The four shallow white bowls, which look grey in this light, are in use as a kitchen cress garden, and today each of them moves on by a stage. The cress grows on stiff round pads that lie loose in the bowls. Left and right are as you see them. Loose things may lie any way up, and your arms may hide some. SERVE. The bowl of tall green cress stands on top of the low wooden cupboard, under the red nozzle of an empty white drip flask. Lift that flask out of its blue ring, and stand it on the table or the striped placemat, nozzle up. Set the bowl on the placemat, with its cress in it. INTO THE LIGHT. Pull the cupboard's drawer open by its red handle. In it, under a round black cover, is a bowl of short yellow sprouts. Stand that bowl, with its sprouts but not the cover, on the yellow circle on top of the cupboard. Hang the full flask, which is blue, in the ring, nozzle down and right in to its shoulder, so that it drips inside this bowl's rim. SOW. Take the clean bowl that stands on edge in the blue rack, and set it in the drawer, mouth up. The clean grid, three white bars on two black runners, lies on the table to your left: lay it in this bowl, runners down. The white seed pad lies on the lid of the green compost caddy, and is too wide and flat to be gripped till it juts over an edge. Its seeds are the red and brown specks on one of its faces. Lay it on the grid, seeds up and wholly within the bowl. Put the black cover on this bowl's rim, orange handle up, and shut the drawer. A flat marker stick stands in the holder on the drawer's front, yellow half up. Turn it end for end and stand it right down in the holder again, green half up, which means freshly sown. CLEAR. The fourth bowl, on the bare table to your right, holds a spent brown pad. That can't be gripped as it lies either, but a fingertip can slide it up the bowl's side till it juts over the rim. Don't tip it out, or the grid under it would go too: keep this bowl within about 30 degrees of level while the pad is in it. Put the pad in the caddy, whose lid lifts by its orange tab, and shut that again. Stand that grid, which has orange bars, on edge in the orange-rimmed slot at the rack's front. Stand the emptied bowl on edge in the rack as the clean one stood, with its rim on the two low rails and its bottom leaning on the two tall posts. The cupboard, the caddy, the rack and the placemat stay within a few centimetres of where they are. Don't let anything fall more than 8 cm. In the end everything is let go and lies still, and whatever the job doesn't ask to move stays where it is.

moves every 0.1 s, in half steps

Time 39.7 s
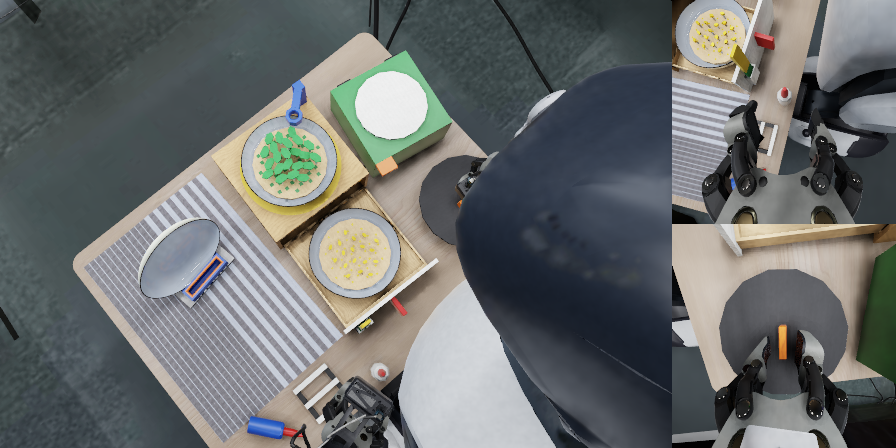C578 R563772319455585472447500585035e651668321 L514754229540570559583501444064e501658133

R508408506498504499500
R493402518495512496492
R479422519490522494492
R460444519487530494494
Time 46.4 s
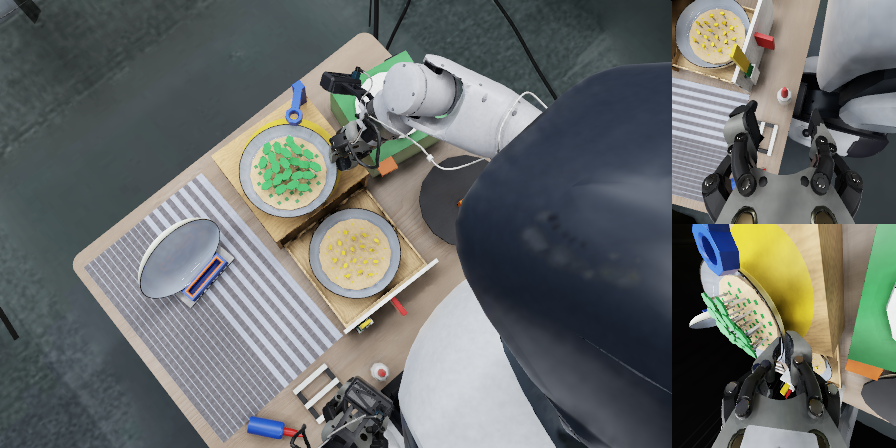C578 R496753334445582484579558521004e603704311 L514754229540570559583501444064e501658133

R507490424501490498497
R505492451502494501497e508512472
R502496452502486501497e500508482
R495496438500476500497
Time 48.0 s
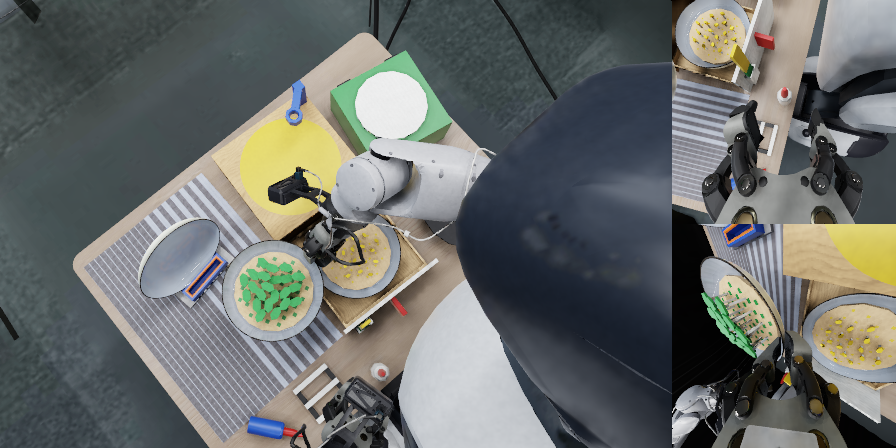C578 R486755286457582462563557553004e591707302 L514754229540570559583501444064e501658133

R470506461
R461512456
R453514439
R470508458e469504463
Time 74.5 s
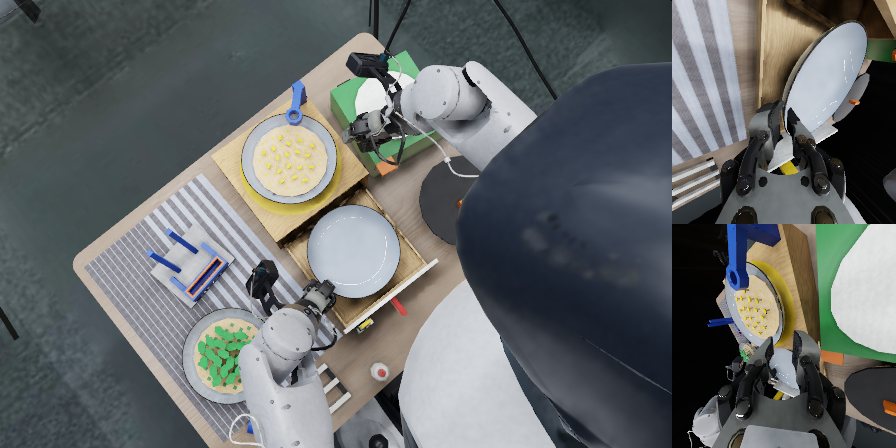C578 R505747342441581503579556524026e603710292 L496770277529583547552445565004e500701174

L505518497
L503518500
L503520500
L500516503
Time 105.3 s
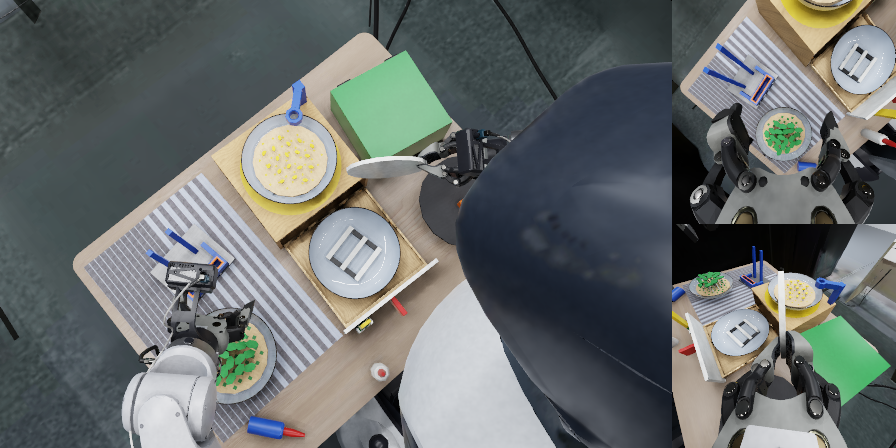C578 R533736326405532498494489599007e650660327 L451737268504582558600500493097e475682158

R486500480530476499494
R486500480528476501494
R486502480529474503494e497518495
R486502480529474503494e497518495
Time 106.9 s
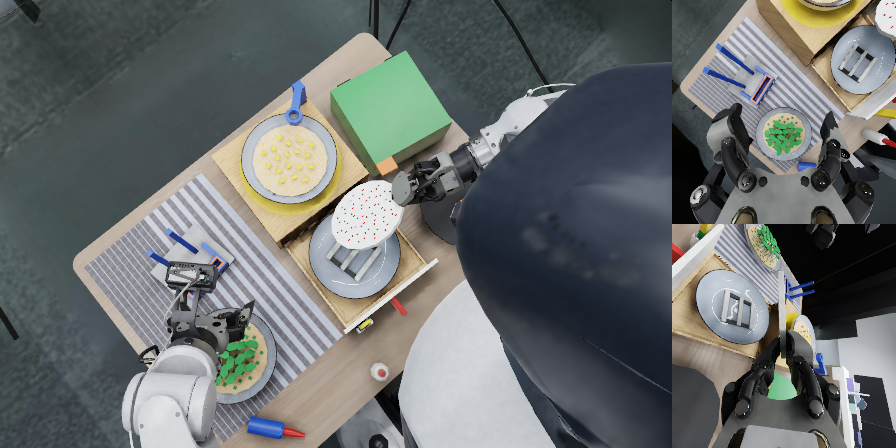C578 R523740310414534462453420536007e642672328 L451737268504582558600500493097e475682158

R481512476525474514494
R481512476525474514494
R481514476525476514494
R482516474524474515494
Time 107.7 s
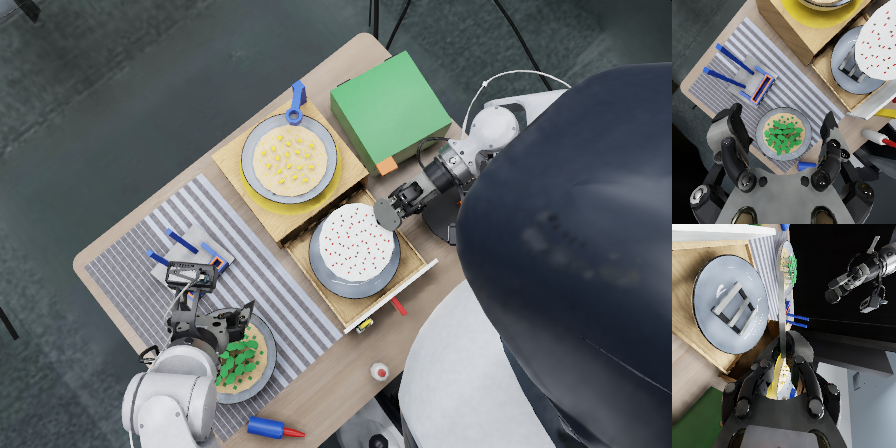C578 R517749301424534444468406485007e630682328 L451737268504582558600500493097e475682158

R486552486512488508494
R492550488507490504494
R494528492504494501494
R495522496
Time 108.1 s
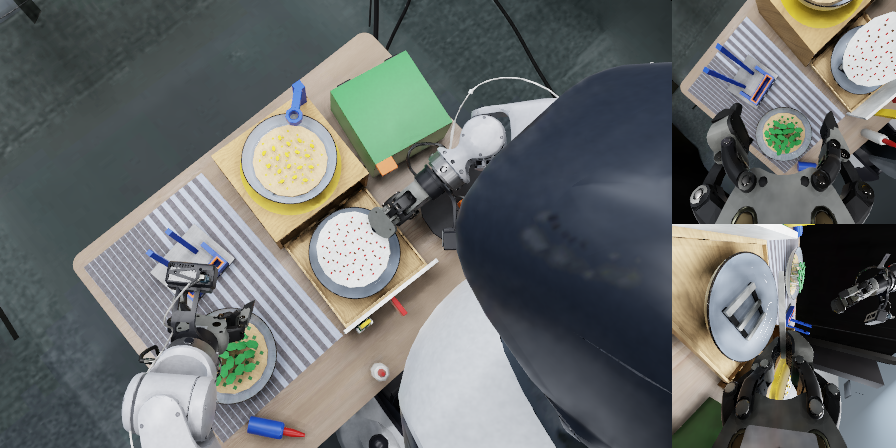C578 R516757299426535442472406479007e625687327 L451737268504582558600500493097e475682158

R498524496
R500528497
R500524494
R500520494
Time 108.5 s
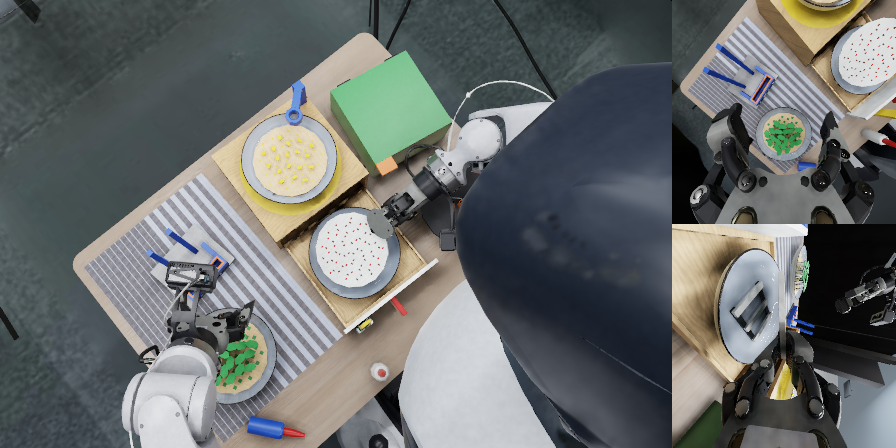C578 R516761299426535442472406478007e623689326 L451737268504582558600500493097e475682158

R501518493
R501518496
R501518496
R500516494
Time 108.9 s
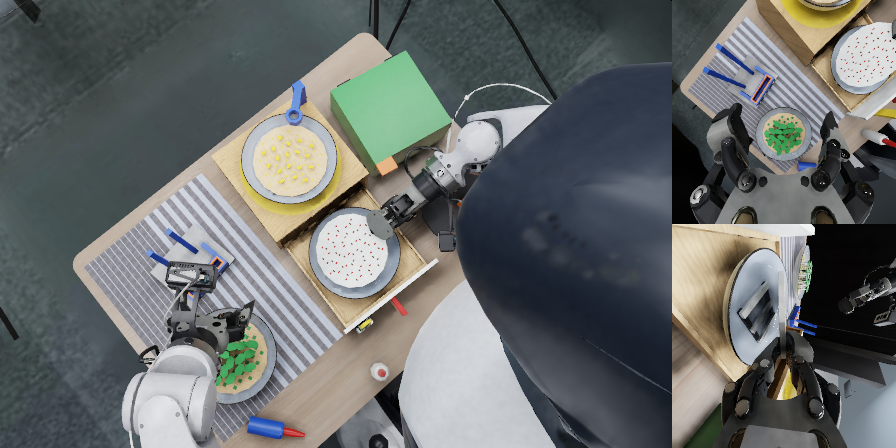C578 R516764300426535442472406478007e621690326 L451737268504582558600500493097e475682158

R501510493
R501504493
R501502496
R501502496
R501502496e502506491
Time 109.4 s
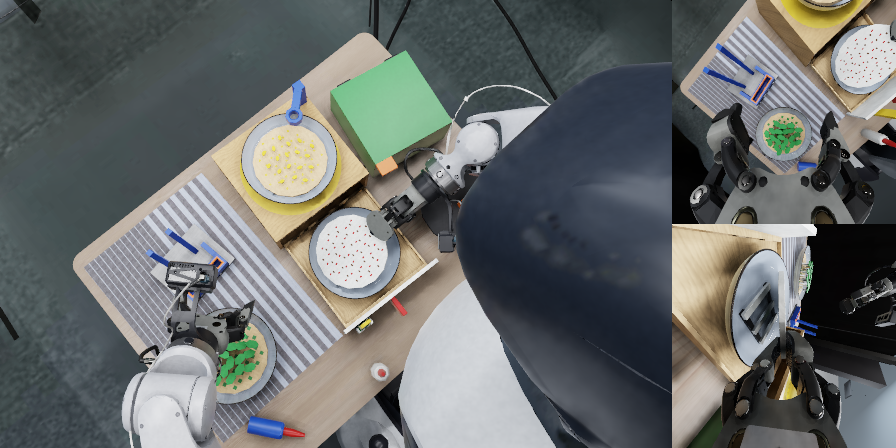C578 R516765299426535442472406478007e621690325 L451737268504582558600500493097e475682158

R501502496e502506491
R498502496
R498502496
R498502496
hold
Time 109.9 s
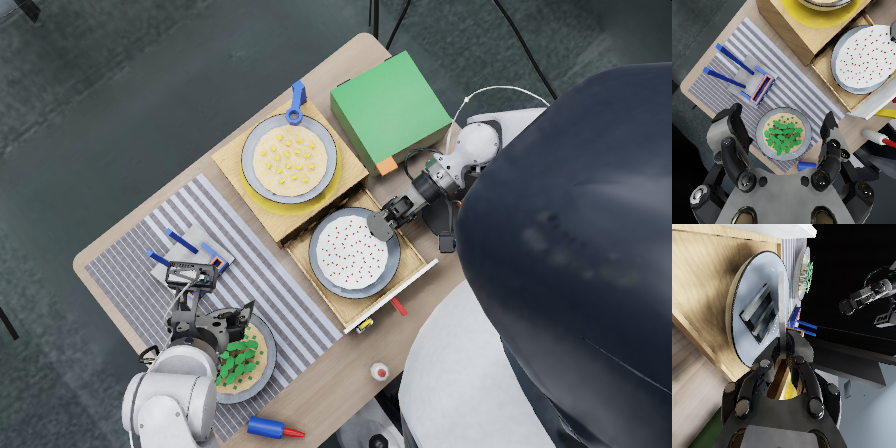C578 R516765299426535442472406479007e621691325 L451737268504582558600500493097e475682158

hold
hold
hold
hold
R500500500500500500514
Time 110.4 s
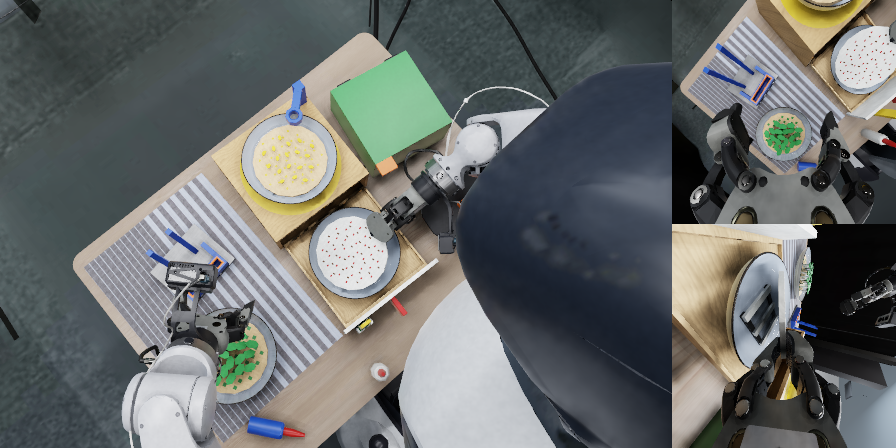C578 R516765299427535442472406478008e621691324 L451737268504582558600500493097e475682158

R500500500500500500512
R500500500500500500510
hold
hold
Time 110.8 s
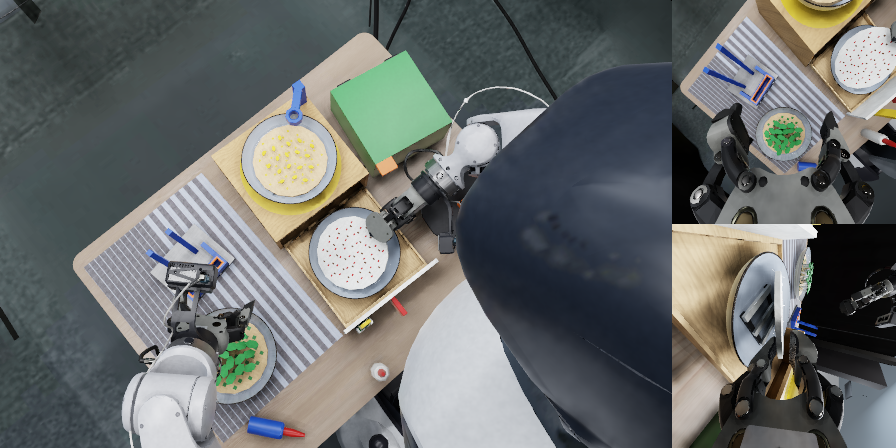C578 R516765299427535442472406478018e622691325 L451737268504582558600500493097e475682158

hold
hold
R515492513
R532484524
R544472535498504496500
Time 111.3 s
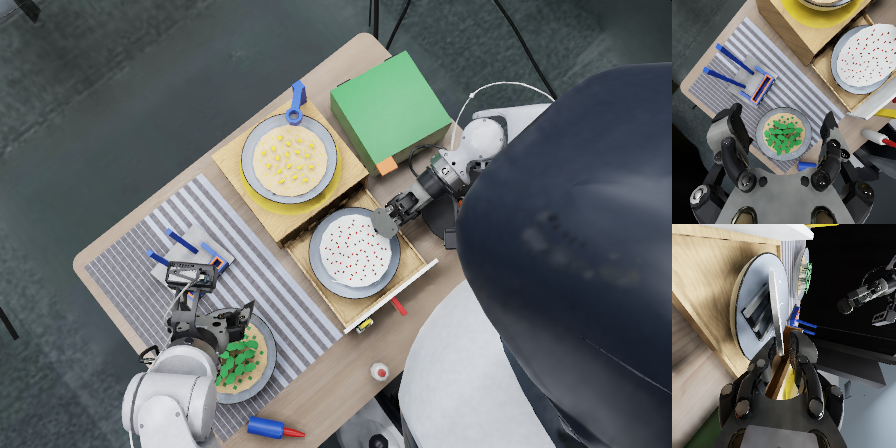C578 R519763301427535442472406479018e625688325 L451737268504582558600500493097e475682158

R548464536497508492500
R551450530490516484500
R550442527487522476500
R548454520485524474532
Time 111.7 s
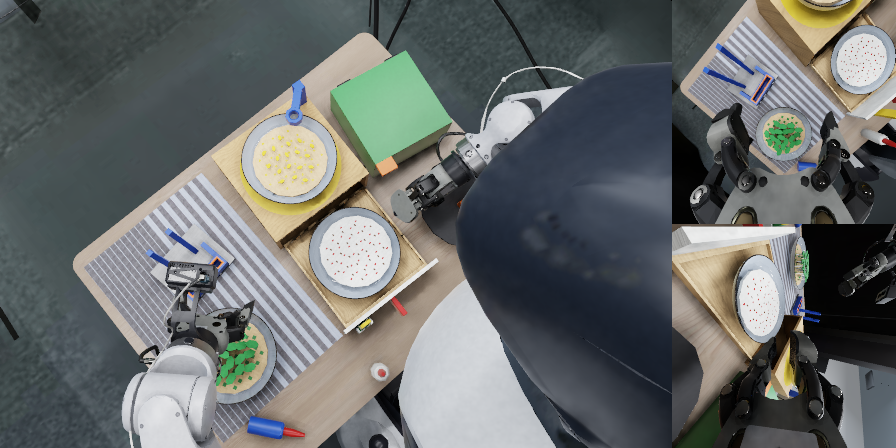C578 R527753307424540448458410492023e636678328 L451737268504582558600500493097e475682158

R547470519487524476532
R545488515485522474521
R542494515485522474505
R540502515485524474500
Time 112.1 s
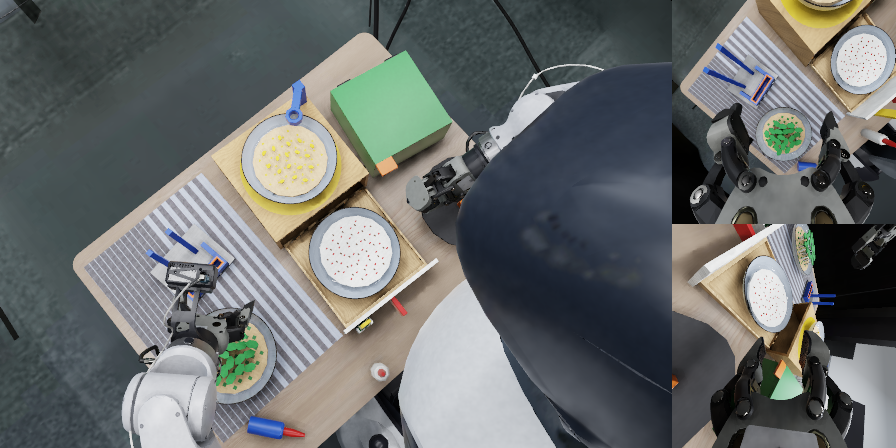C578 R535750310424548456442419510050e643669328 L451737268504582558600500493097e475682158

R541508514485524474500
R539510512485524474500
R538510514485524474500
R538508514485524474500
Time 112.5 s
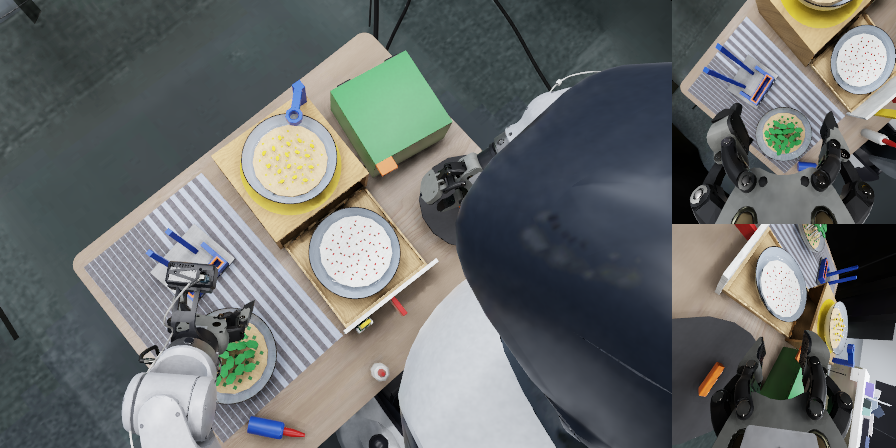C578 R542752312427558464432433530050e647663328 L451737268504582558600500493097e475682158

R539510512485522474500
R539510512485522474500
R538510514485524474500
R536508513485524474500
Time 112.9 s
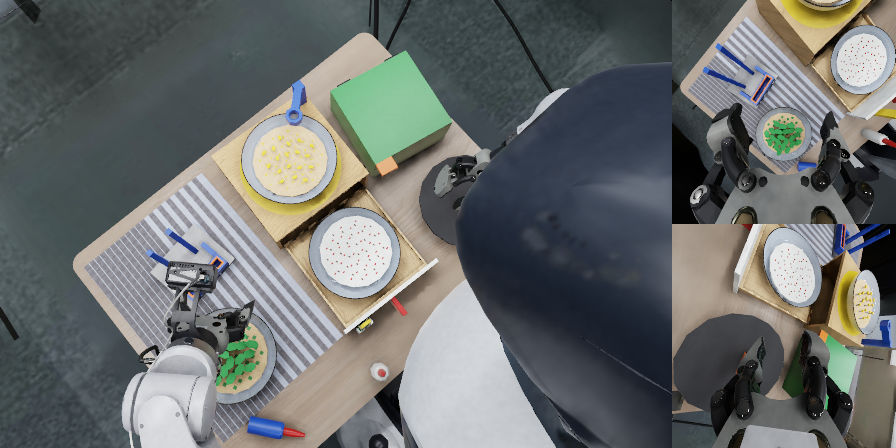C578 R549754315433567468428451549050e649658328 L451737268504582558600500493097e475682158

R536508513485524474500
R536508513487524476500
R538508514487524476500
R538510514485522474500
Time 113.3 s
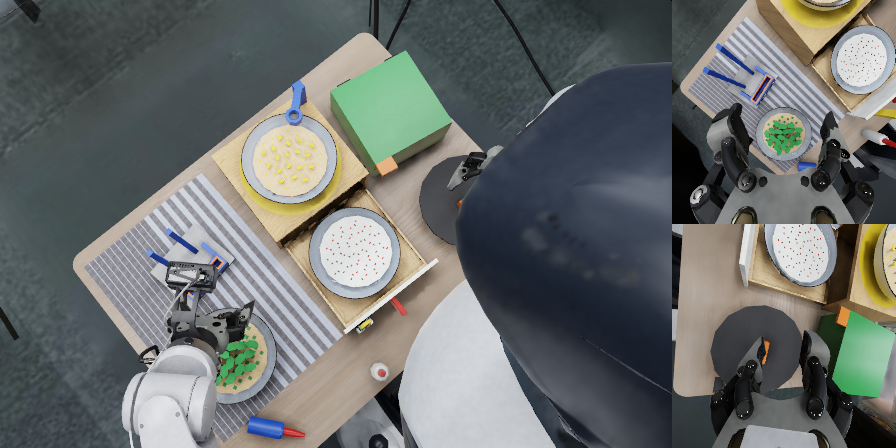C578 R556756317440575472431470566050e651654328 L451737268504582558600500493097e475682158

R537510516485522474500
R531506516487522478500
R525504514490518481500
R522504511492514485500
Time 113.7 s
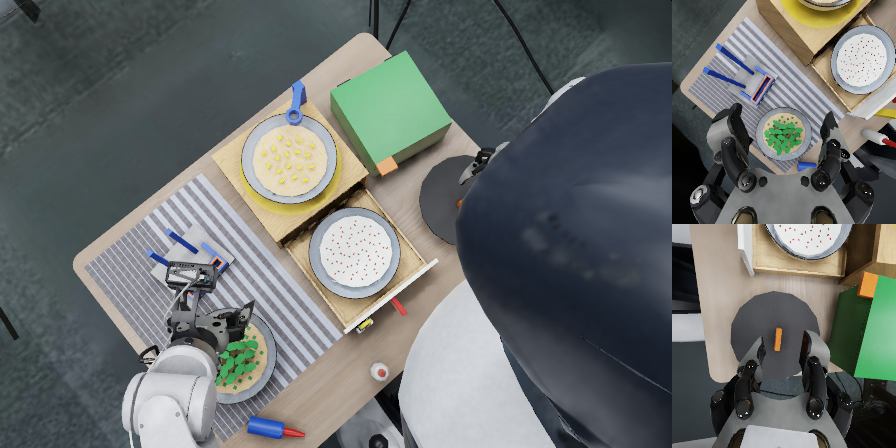C578 R562758319448581472438488578050e651652328 L451737268504582558600500493097e475682158

R511500509497508492500
R511502509497508492500
R512502508495508490500
R515502510495510490500
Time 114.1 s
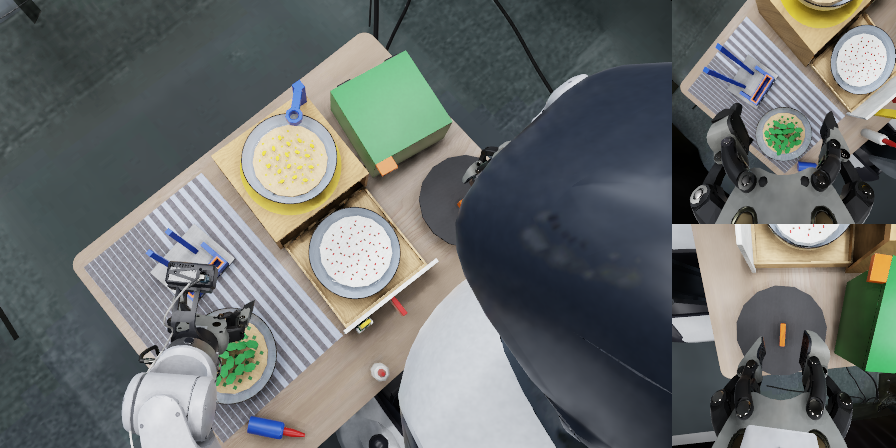C578 R564759319452583471442495581050e651652328 L451737268504582558600500493097e475682158

R515502513495510490500
R517504511495510490500
R509502511498506493500
R505500507
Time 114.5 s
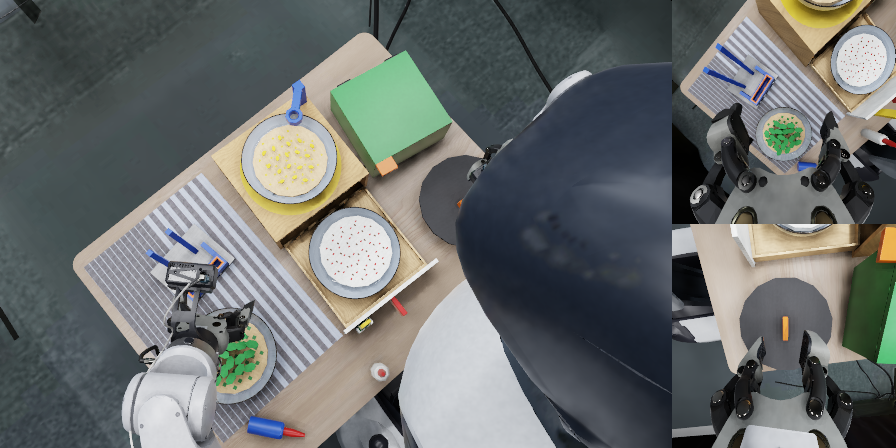C578 R566760320455585471446500584050e651651328 L451737268504582558600500493097e475682158

R500498506
R500498506
R500498506
R500498506
R502500504
R502500504
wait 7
R494522498
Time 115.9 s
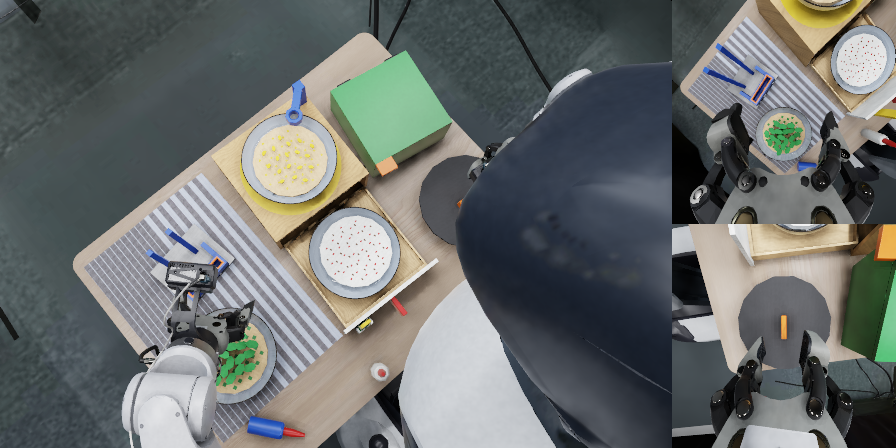C578 R566760321455585472446500584050e651652328 L451737268504582558600500493097e475682158

R491540495
R488544490
R490534487
R491528489
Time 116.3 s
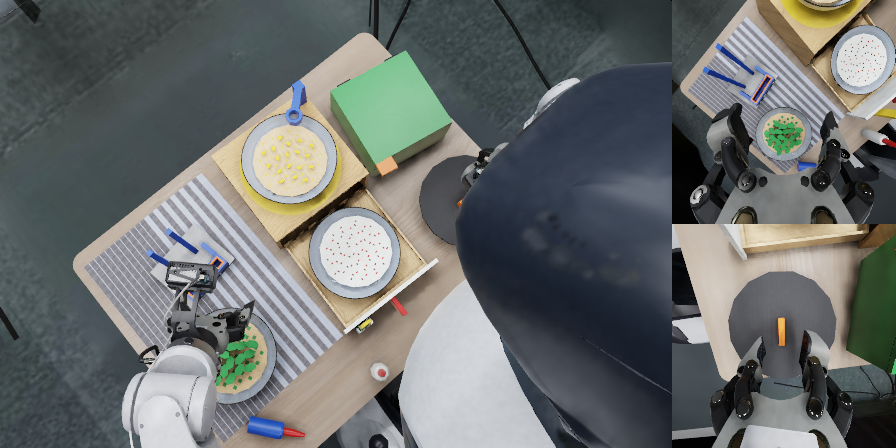C578 R565766321455585472446500584050e649657328 L451737268504582558600500493097e475682158

R492524491
R495520490
R495518490
R497516492
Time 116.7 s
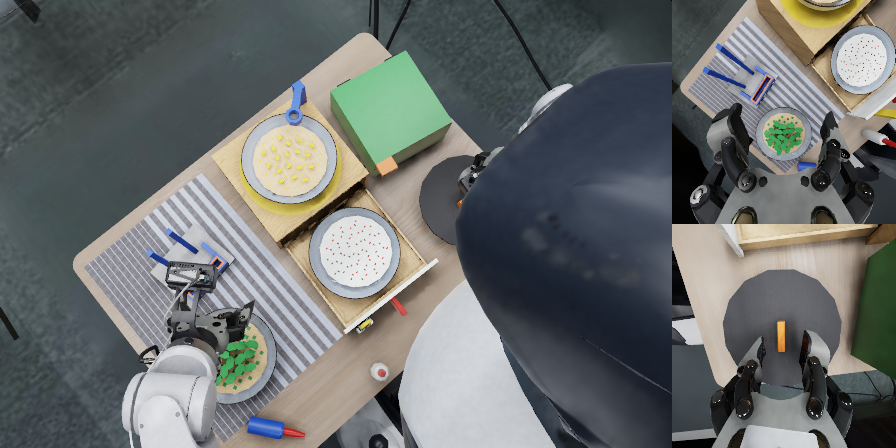C578 R564771320455585472446500584050e648661328 L451737268504582558600500493097e475682158

R495516490
R495516490
R497512492
R497506495500500500460
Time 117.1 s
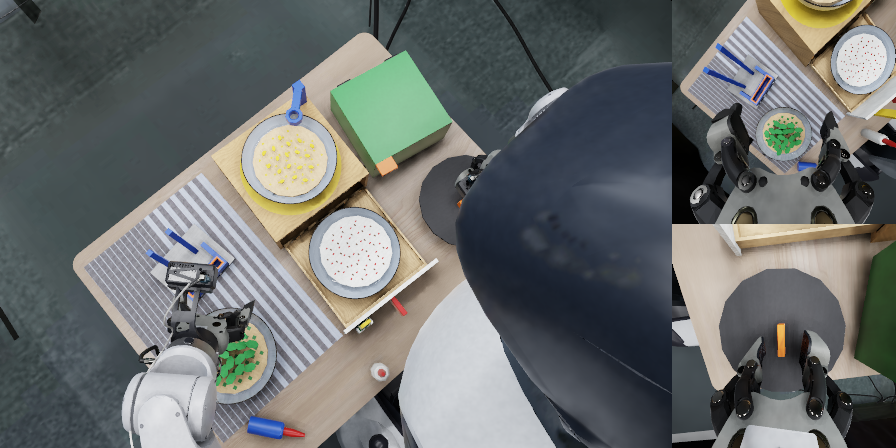C578 R563773320455585472446500584044e647663328 L451737268504582558600500493097e475682158

R498502496500500500460
R500502494499500502463
R498502493499500502482
R500502494498500499491
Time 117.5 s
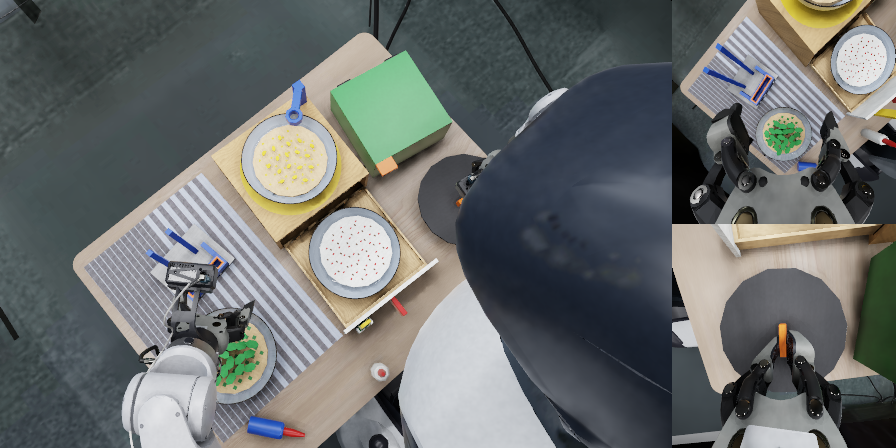C578 R563773320455585472447499585010e647663328 L451737268504582558600500493097e475682158

R502502494498500499491
R501502493500500500491
R500502494
R502502494
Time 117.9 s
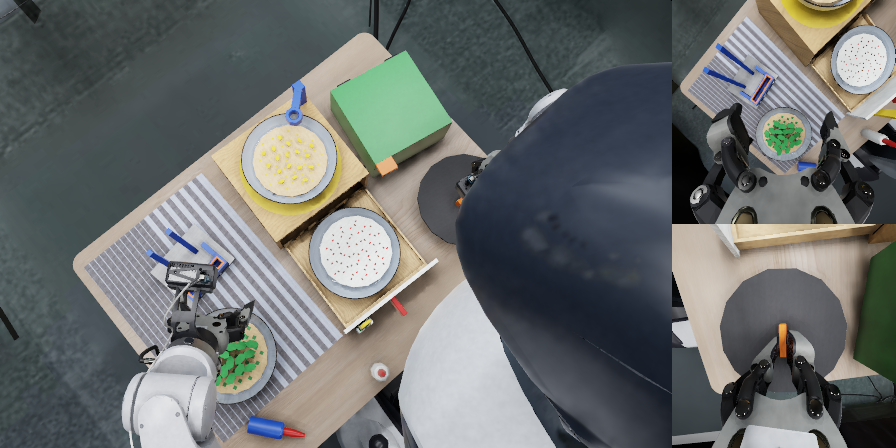C578 R563773320455585473447499585010e647663328 L451737268504582558600500493097e475682158

R502502494
R502502494
R502502494
R502502494
R502502494
R501502496
R501472496 L528504495500510500460
R501442496 L553508490500522500460
R500424500 L567512486500526500460
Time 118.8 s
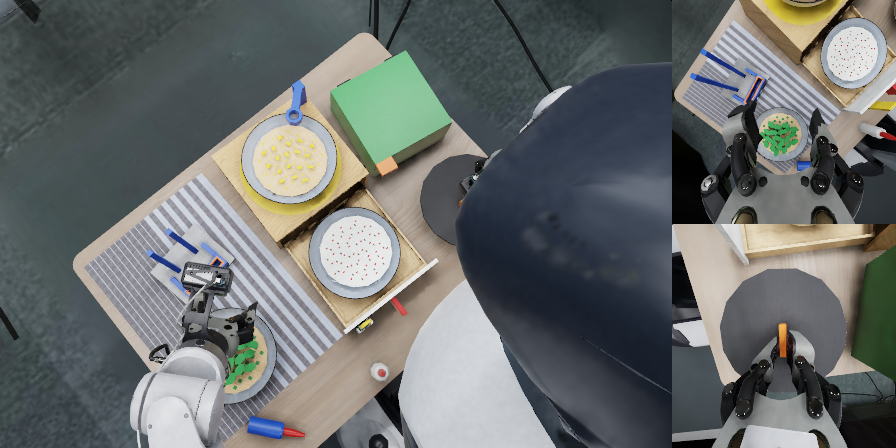C578 R563768318455585472447500585010e649660328 L456737267508582557599500485067e475681157

R498450506 L539508491500516500460
R495464503 L545510491498518499471
R490464499 L560512488500524500485
R487462500 L566512488501524498500
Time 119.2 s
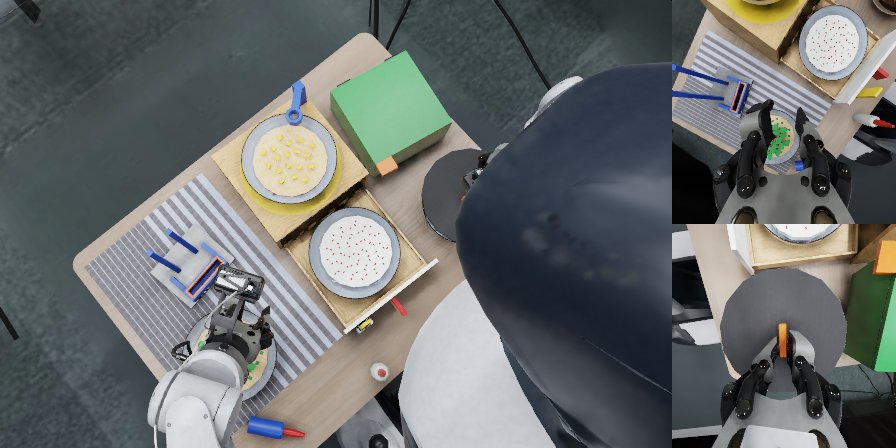C578 R562759318455585472447500585010e650654328 L468740265517582555595501469027e475680155

R478474495 L567512486501526498500
R469484490 L571512484500528500500
R464486487 L567512486498524499500
R447490479500498503491 L560510488500522500500
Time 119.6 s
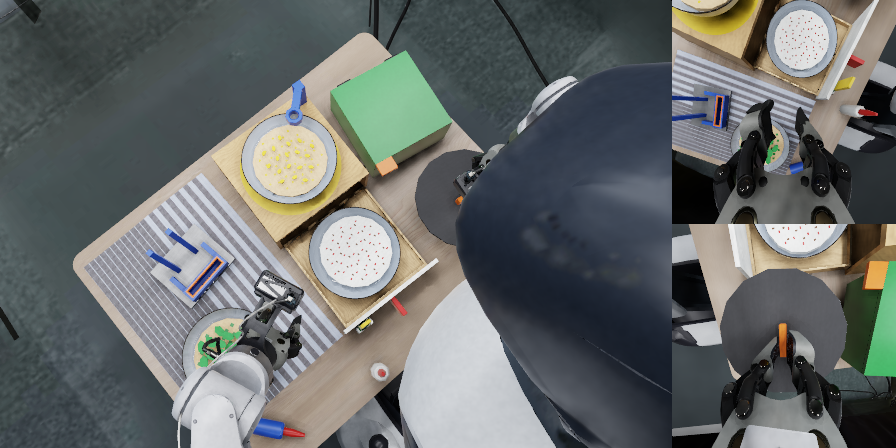C578 R558756316456586472447500585010e649655329 L481742262527582551588501453027e476679153

R431494473 L556508490500522500500
R418492464499496504491 L559508490500524500500
R444492479499498504491 L535504496500514500500
R446492477 L532504496501512498500e483490501
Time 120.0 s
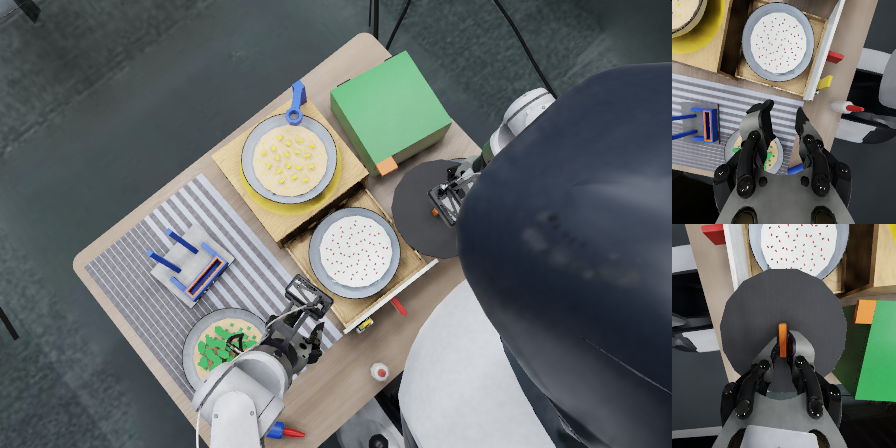C578 R548756311456585471445500584010e645664329 L489743260533582547582501442027e476679154

R437496475500498503491 L536506494501516498500e479488503
R421492464499496504491 L545508491500518500500
R449494477 L528502495502510501500
R449494477e472546489 L527500496501510498500
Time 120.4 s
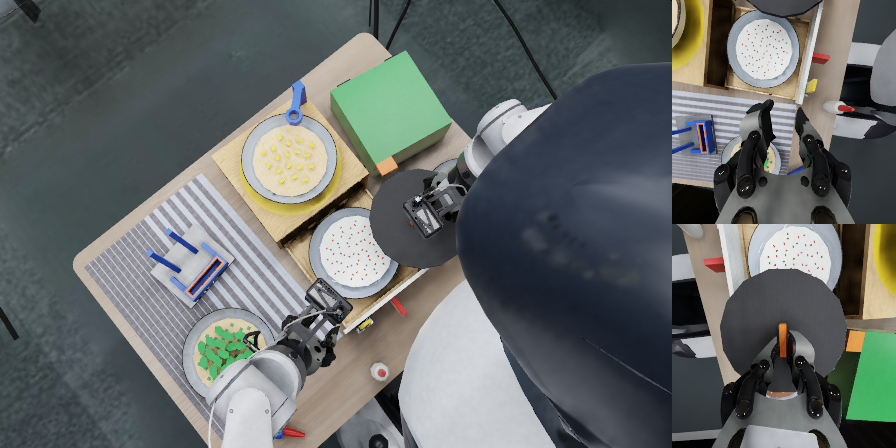C578 R537756307456585471444499583010e639673329 L496745259537582545576501435027e474678154

R440498475e461556488 L532504493500512500500e481492507
R422494462 L536506494500514500500e478492510
R447494476 L524502497500510500500
R449494477499498504491 L520502498500508500500
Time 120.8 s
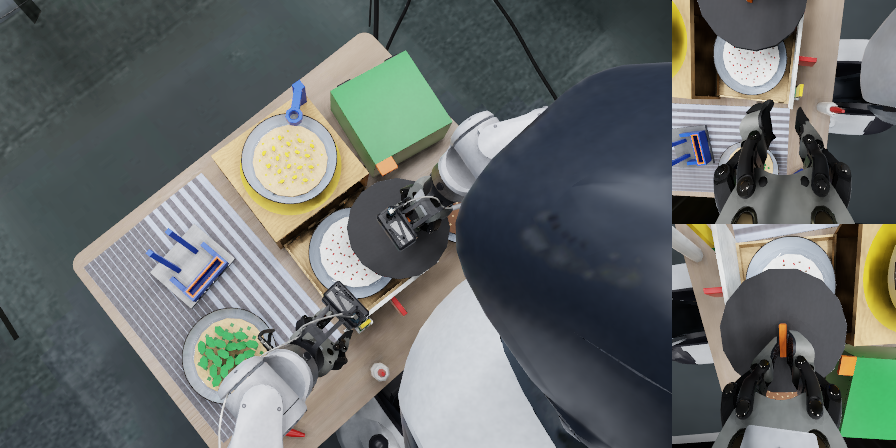C578 R527756302456585471444499583010e632682327 L501746258541581541571501429027e471677155

R440498475 L521502497502510501500
R425496465500496503491 L527502496503512500500e484496510
R449494477 L518500500501506498500e478490510
R449500477 L515502497500506500500
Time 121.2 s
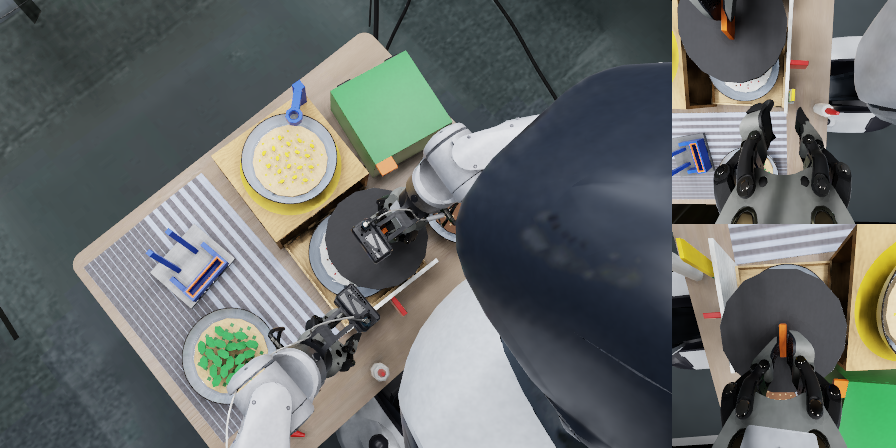C578 R516756297456585471443498582010e621690326 L505746257543581539566501425027e469677157

R443510475 L521502497500510500500
R451504474 L517502499500508500500
R468518486 L513500500
R478532495 L511502499500504500500e484492507
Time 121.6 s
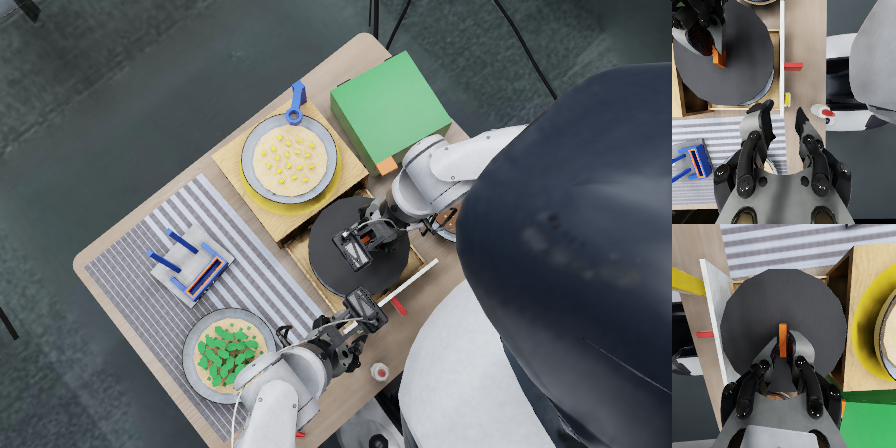C578 R508760294456585471443498582010e615694324 L509747256545581537563501422027e468677158

R485526493 L511500499e479490509
R492522494 L503500500
R497522495
R501524496e499512486 L502500501
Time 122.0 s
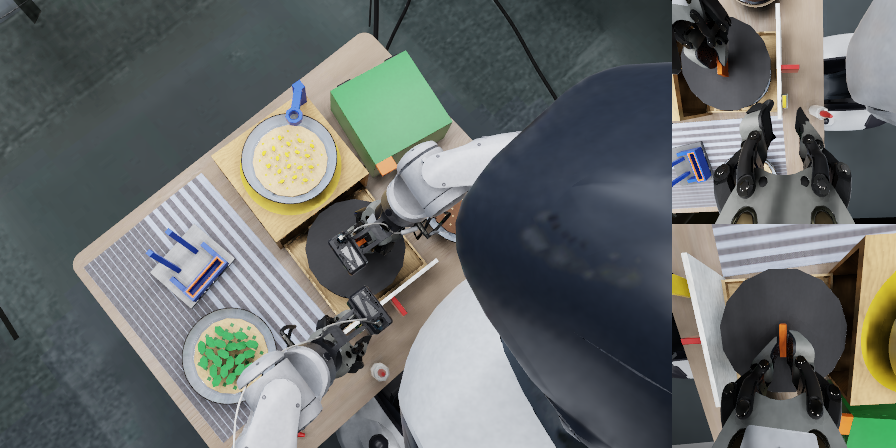C578 R507764294456585472443498582010e613695323 L510747256545581536562501421027e466676159

R498518496e499510486
R495514496 Le486492507
R496512499 L502500501502502501500e484490507
R497512497
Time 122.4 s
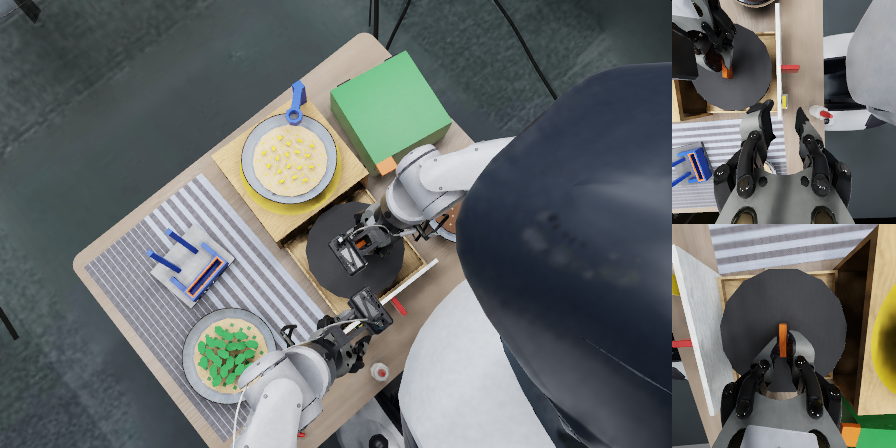C578 R507768293456585471443498582010e612697321 L510747256545581536561501421027e465675159

R498514496
R498512496
R498506496
hold
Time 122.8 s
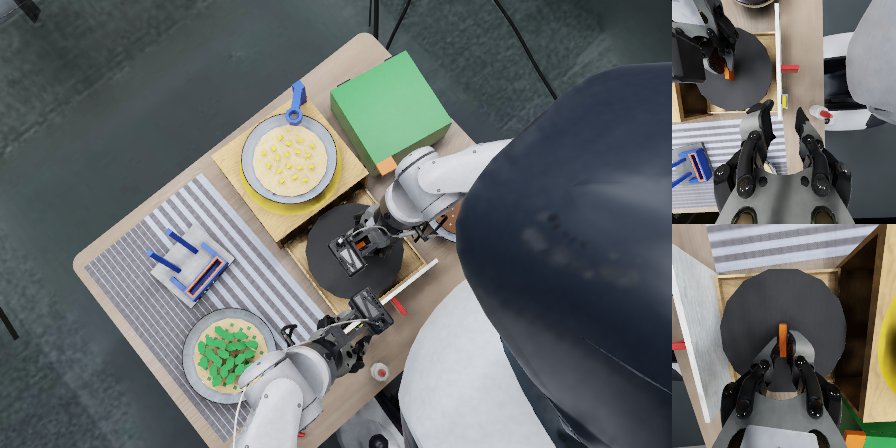C578 R507770293455585471443498582010e612697320 L510747256545581536561502421027e465676160

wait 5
R500500500499498502526 L509526505
R500500500499498502526 L517552511
R506472505500500500521 L519556511
R511452509500500500505 L515542507
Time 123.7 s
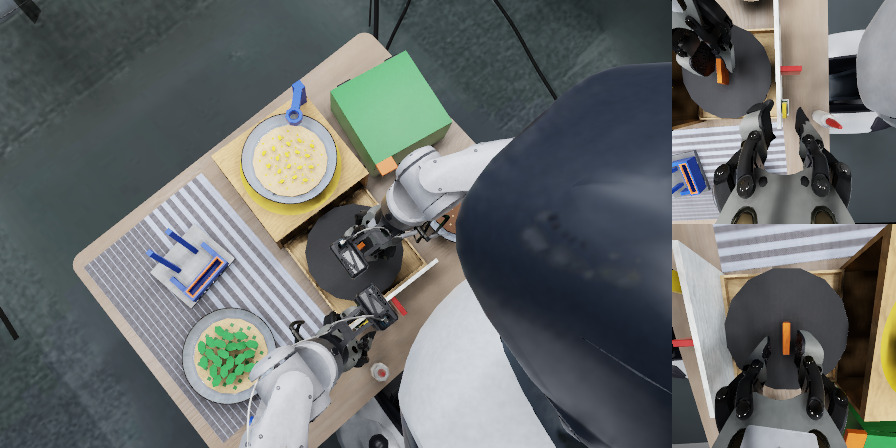C578 R508767292456585469442499581035e613697321 L512755258545581537561502421027e468680162

R505444512 L510532506
R501466514 L507518504
R500470513 L504508501498500499473e491498508
R502470513 L500502500498500499473e486494507
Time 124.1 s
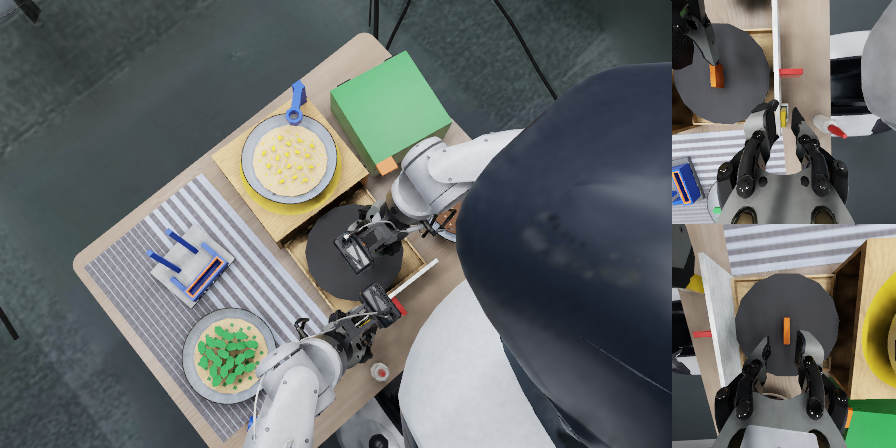C578 R510761293456584469441499581035e615695323 L514758259546581537561501421011e468682163

R501468511 L497502497499500502484
R499474510 L497502497500500500494
R501478508 L497502497500500500494
R499480510 L498504499499500502494
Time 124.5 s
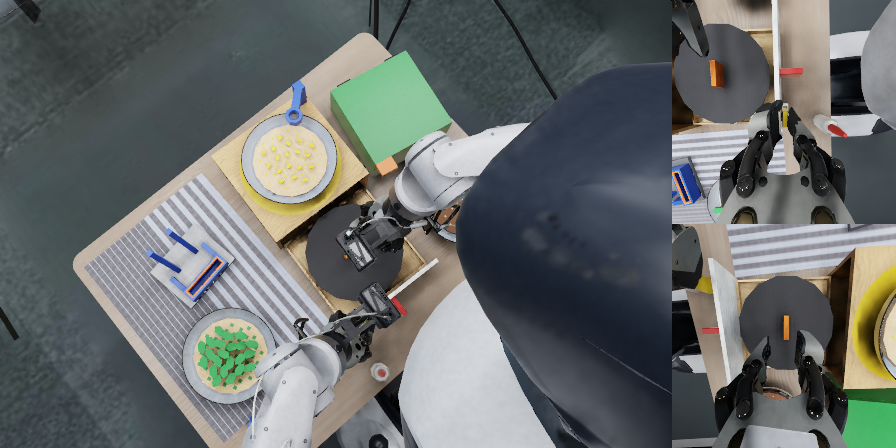C578 R510757294456584469441499581035e616694324 L514758259546581537561502421006e467681163

R499482510 L498504499
R498480509 L498504499
R499480507
R498486509 L497502497e492494503
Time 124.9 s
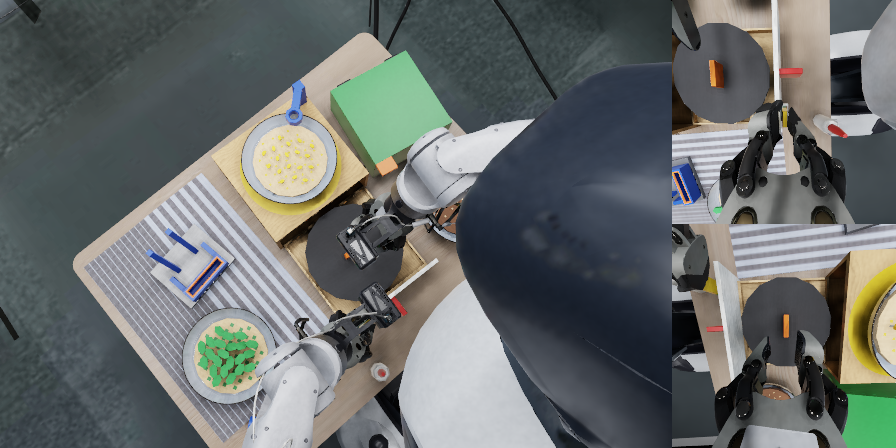C578 R511754294456584469441499581035e617693324 L514758259545581537561502421006e467682164

R498492509 L497502497e492494503
R496494507 L497502497
R498496506 L497502497
R498496506 L497502497
R498496506
R498496506
R498496506
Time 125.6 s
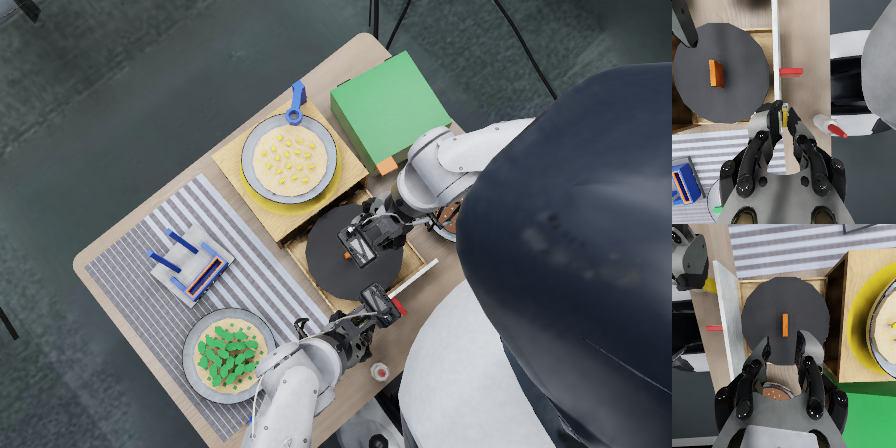C578 R511754295456584470442499581035e617693324 L514758259545581537561502421006e466681164

R497496503
R497496503
hold
hold
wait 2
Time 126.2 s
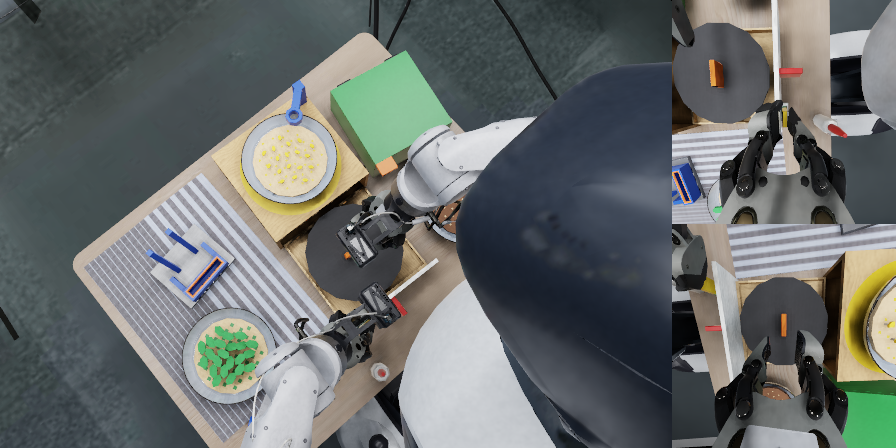C578 R510753295456584470442499581035e617692325 L514758259545581537561502421006e466681164

R502494501489508501500 L498472499
R504488501477516502500 L498442499
R506494505482514503500 L500446503
R509496505480516502500 L499458510502494491494
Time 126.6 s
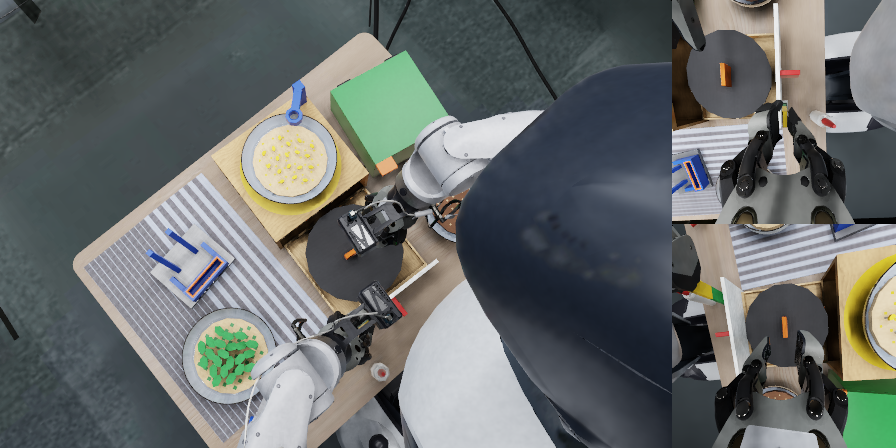C578 R510751295451579463449508586035e620692324 L513750258545582536562500421006e464678163

R510494503472520502500 L498462514500488482494
R512492508469522502500 L493470520498482475494
R513494509470522501500 L491480523499478470494
R512492508469524502500 L485488524499476467494
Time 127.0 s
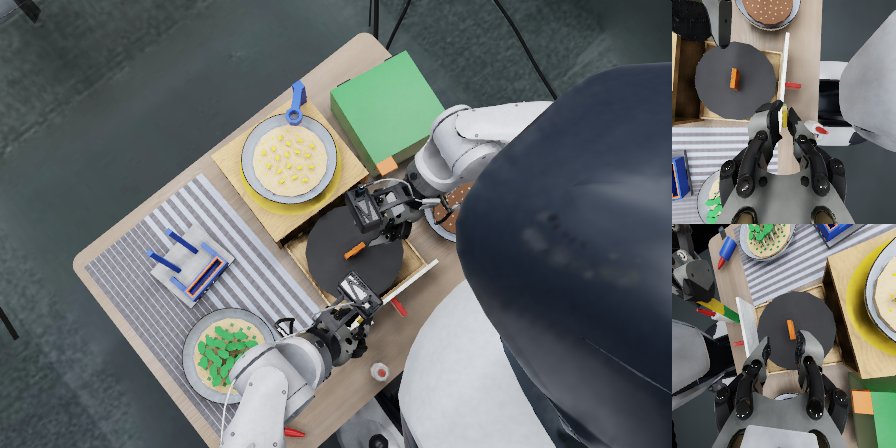C578 R511747296442568455462526589035e626690323 L512744262555573541570487430006e463676162

R510492506469524502500 L485490524497476466494
R512494508469522502500 L485490524496476468494
R510494506471522504500 L488490524496476468494
R513494506469522502500 L488488524497476466494
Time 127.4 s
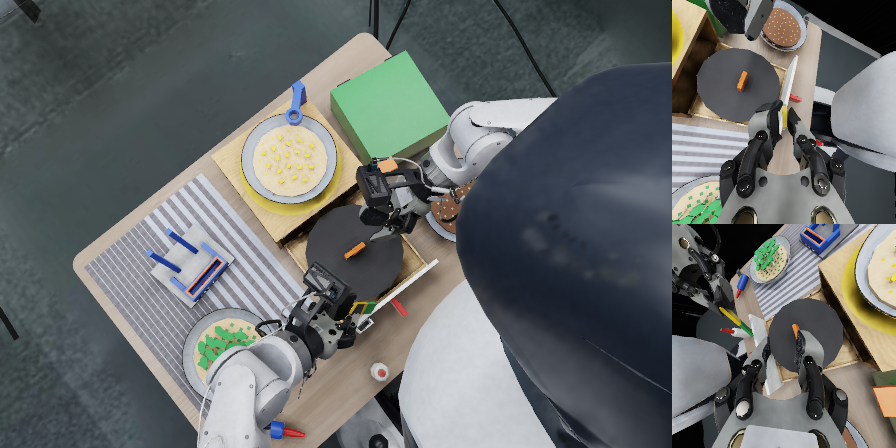C578 R512744297432555451474545586035e632688321 L509742266563560549576468443006e464677162

R513492503469522502500 L488490524497476466494
R512492505469522502500 L488490524497476466494
R513492503469522502500 L491490523497476466494
R513494503469520502500 L489490522497474466494
